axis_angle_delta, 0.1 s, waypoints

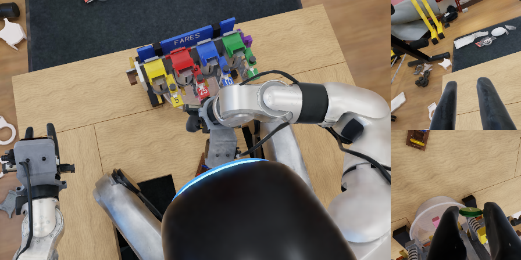R 254 -25 356, 18 33 -93, 29 88 37, 23. L 329 244 425, 96 -10 -26, -20 -90 -39, 20. Camera 118 34 942, 21 -9 -97, -38 -92 0

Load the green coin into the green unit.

right position: 2.4 -1.3 3.7; rotation: -0.10 -0.93 0.36 11.5; gripper: 0.0
left position: 0.0 0.0 0.0; rotation: 0.24 0.48 -0.85 0.6; gripper: 2.1
